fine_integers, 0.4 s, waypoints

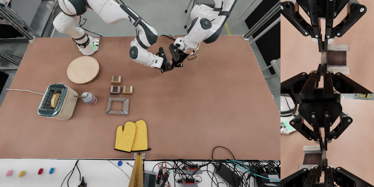R 332 224 187, -17 69 -70, 97 24 0, 9. L 318 278 184, 7 -24 -97, -97 -26 0, 9. Camera 828 28 931, -35 -1 -94, 0 100 -1
33158,22360,18700,-15033,-19270,-6271,932,31760,27754,18442,23584,-18113,3079,925

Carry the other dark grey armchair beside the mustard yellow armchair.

35654,4608,18479,-16329,-18576,-6739,26,35160,10026,17954,22178,-19543,2883,0
